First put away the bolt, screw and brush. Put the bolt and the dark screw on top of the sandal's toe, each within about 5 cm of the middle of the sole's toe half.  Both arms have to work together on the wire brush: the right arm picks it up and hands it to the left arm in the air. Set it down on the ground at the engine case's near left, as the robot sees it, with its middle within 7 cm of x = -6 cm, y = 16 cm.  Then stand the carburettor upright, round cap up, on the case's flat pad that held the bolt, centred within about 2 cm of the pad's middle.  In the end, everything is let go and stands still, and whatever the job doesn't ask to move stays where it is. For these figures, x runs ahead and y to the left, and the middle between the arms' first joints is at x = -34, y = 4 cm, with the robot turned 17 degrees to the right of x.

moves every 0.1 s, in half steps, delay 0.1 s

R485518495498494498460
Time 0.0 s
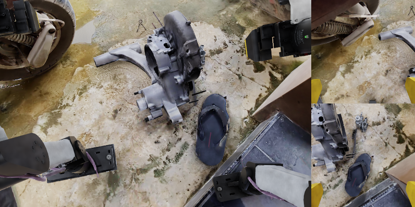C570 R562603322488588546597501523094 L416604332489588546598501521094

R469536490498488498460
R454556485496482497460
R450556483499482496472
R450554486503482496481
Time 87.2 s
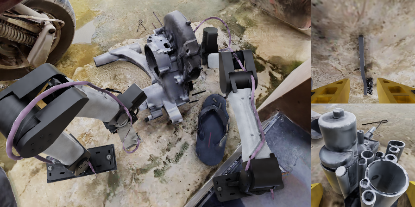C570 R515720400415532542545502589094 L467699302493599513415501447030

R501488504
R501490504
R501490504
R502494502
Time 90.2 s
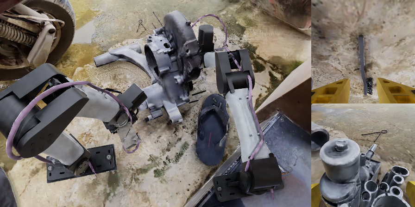C570 R511716402416530544546499589094 L467699302493599513415501447030

R500514498496504499500
R499514496
R501512494
R501512494
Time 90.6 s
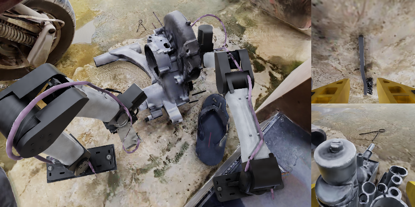C570 R511717403417530546548499588094 L467699302493599513415501447030

R501512494
R501512494
R501512494
R501512494
R501512494
R501512494
R501512494
R501512494
R501510494
R501506496
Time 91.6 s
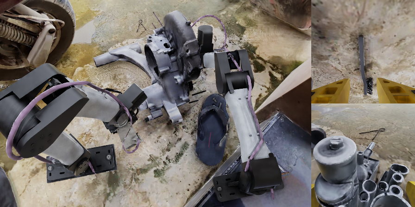C570 R511717402417531546548500588094 L467699302493599513415501447030

hold
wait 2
R500500498498500500495
R500500500500500500495
R500498500500500500494
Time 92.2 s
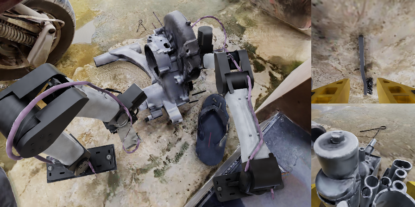C570 R511718402417531546548500588092 L467699302493599513415501447030

R500498500500498500494
R500498500500498502494
R498498498498498502494
R496498497498498502494
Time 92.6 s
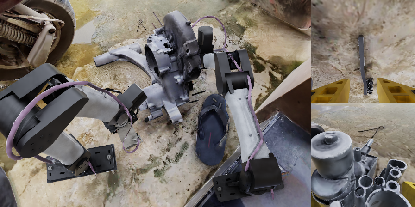C570 R511718402417531547549499587085 L467699302493599513415501447030

R496498497498498502495
R498498498498498502495
R498498498498498502507
hold
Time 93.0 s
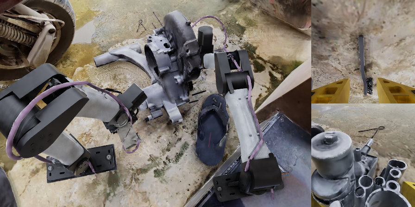C570 R511718402417531547549499587084 L467699302493599513415501447030

hold
hold
hold
hold
R504498501
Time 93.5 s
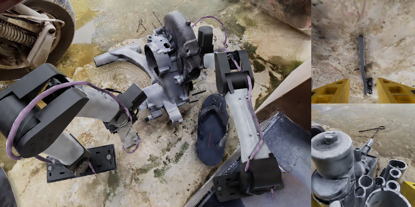C570 R511718402417531546549500587084 L467699302493599513415501447030

R512496502
R517494505
R521492506
R533492508502504498500
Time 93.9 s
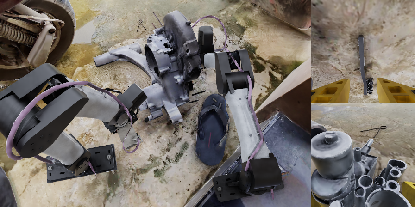C570 R511718401416531544547502588084 L467699302493599513415501447030

R546492513505508497500
R558494515505512497500
R568494519505516495500
R577492523503520494500
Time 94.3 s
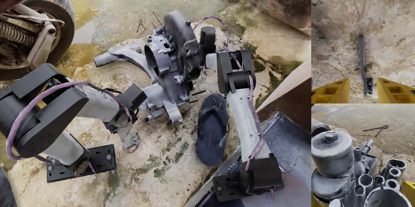C570 R513718400414529542545503589084 L467699302493599513415501447030

R582494528503522493500
R584494530503524493500
R579492533504526491500
R575492532504526491500
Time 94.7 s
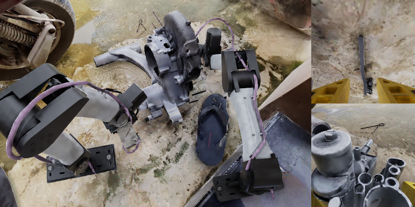C570 R519718399414528543546504589084 L467699302493599513415501447030

R569494533504526491500
R567494535504524491500
R565494535504524491500
R567496535504526491500
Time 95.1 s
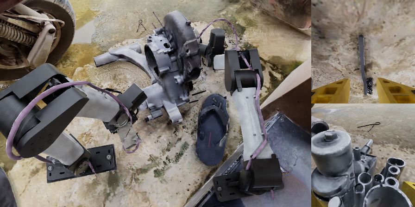C570 R522718399415528544547505588084 L467699302493599513415501447030

R567498533504526489500
R565498533504526489500
R561498534504524489500
R557498533502524488500
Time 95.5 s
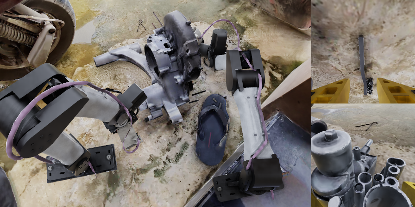C570 R524718400415527545548504587084 L467699302493599513415501447030

R555498533502524488500
R555498533502524488500
R555498533502524488500
R549498532502522490500
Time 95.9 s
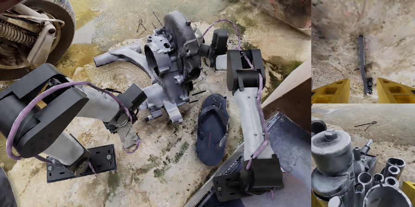C570 R525718400416528546549504587084 L467699302493599513415501447030

R543498530504520491500
R537498529504520491500
R535498529504520491500
R536498527504520491500
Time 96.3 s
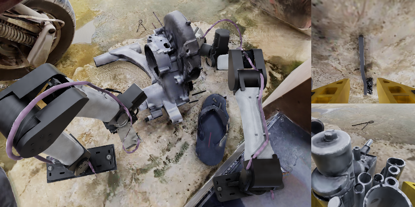C570 R527718400416528547550504586084 L467699302493599513415501447030

R532498526502518490500
R523498521503514493500
R510498514503508494500
R500498508503504496500
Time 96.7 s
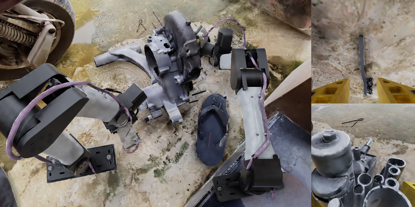C570 R531718403421530553556503583084 L467699302493599513415501447030

R497498506
R497498506
R495494505
R497490506
R495488503
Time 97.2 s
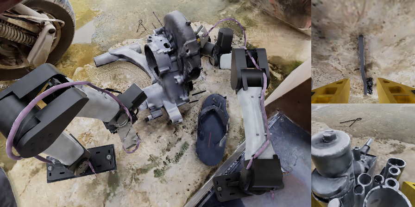C570 R532718403421531554557502582084 L467699302493599513415501447030

R493484503
R492484500
R490482500
R488482500504496503500
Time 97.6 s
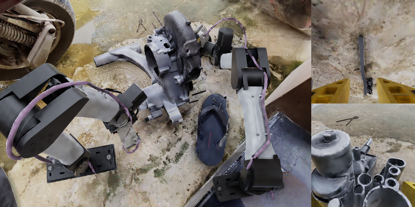C570 R532718404423533555559501581084 L467699302493599513415501447030

R488482500504494503500
R486486497504494503500
R486488497504494503500
R486490497504494503500
R486492497504494503500
R486492499504494503500
R486492499504494503500
R488492500504494503500
R486492499504494503500
R486492499504494503500
R488492500504494503500
R488492500504494503500
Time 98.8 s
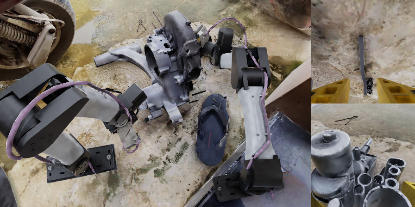C570 R533718404424533556559501580084 L467699302493599513415501447030

R488492498504494503500
R488492498506494503500
R488492498506494503500
R490492498506494503500
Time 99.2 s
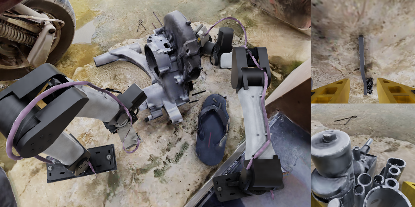C570 R533718404424533556560502580084 L467699302493599513415501447030

R492494499506496503500
R494494499504496503500
R494492497504496503500
R494494497
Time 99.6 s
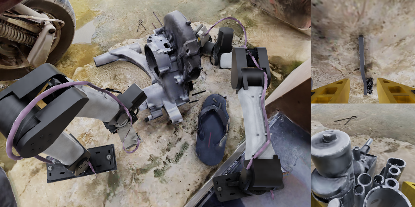C570 R533718404424533556560501580084 L467699302493599513415501447030

R494494497
R496494497
R496494497
R496494499
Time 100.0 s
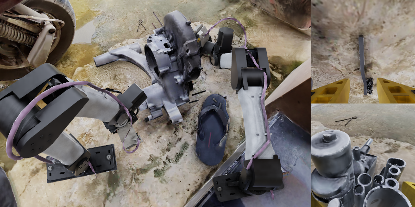C570 R533718404424532556559501581084 L467699302493599513415501447030

R498494500
R498494500
R500494502
R500494502
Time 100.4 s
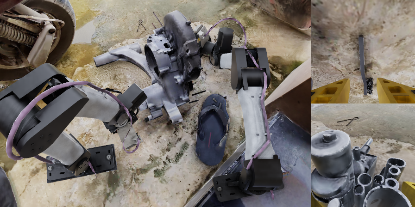C570 R532718404423532555558501581084 L467699302493599513415501447030

R500496502
R500496502
R500498502
R500502502
R500504502
R500506502
R500506502
R500506502
R500504502
R500504502
R500504502
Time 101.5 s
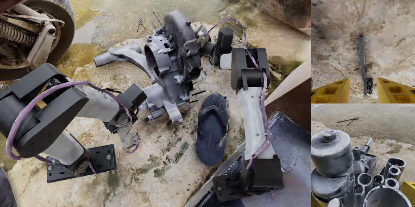C570 R532718404423531555558501581084 L467699302493599513415501447030

R500504500
R500504500
R500504500
R500504500
R500504500
R500504498
R500504498
R502504498
R500504498
R502504498
R500504498
hold
hold
hold
R500504498
hold
R500504498
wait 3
R500504500498500500514
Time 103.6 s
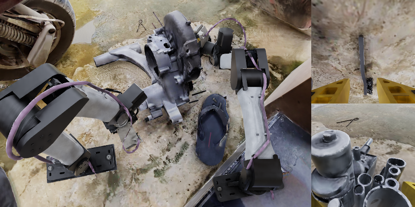C570 R532718404423531555558500581084 L467699302493599513415501447030

R500504500500500500511
R500504498498500500507
R501508496
R501510496
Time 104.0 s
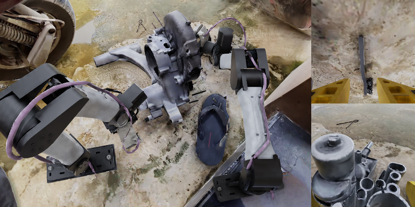C570 R532717405422530556558499581094 L467699302493599513415501447030

R501510496
R512502490
R521494484
R529486477
R532468480
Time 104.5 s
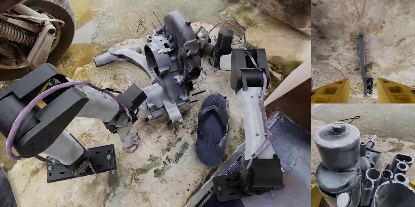C570 R532720402423532555558501581094 L467699302493599513415501447030

R533446486497504495500
R532432490494506489500
R527416495491512482500
R530410502488516475500
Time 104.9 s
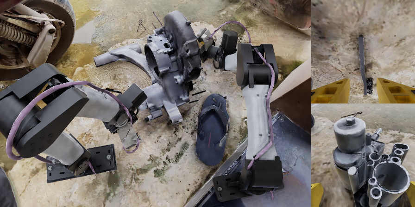C570 R536716397424537554559505581094 L467699302493599513415501447030

R524420500483522470500
R516438493477524469500
R501460482470526466460
R486474475466526465460
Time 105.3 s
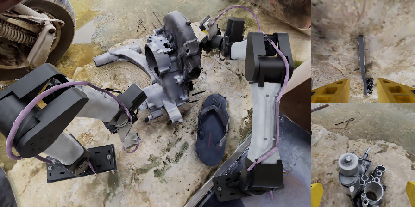C570 R539702398434548557566502575085 L467699302493599513415501447030

R486486477471522470473
R495492481476520477493
R507498485479520482500
R513498486483518485500
